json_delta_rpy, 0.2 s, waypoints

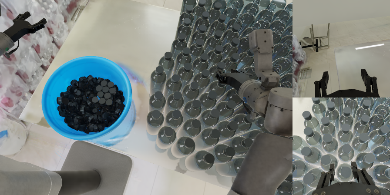R 511 -514 279, 67 24 -70, 33 -94 0, 36. L 574 222 231, 97 -15 -21, -15 -99 0, 72. Camera 169 -362 799, 34 12 -93, 29 -96 -1

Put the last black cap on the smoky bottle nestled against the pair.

{"right": {"position": {"x": -14.4, "y": 64.2, "z": 1.7}, "rotation": {"roll": 0.2, "pitch": 0.2, "yaw": 10.9}}}
